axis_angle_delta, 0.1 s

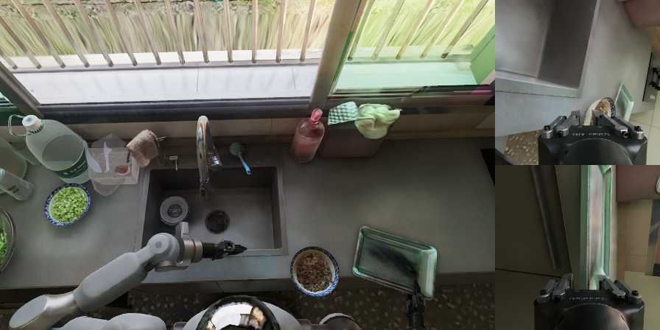R 163 -631 -1, 89 -31 -35, 33 -12 94, 36. L 277 2 139, 12 -78 -61, 20 -58 79, 20. Camera 44 -14 1270, 45 -1 -90, -2 -100 0

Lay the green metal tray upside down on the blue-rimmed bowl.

right position: 0.0 0.0 0.0; gripper: 3.6
left position: 0.5 1.5 0.2; rotation: -0.48 -0.51 0.71 2.0; gripper: 2.2
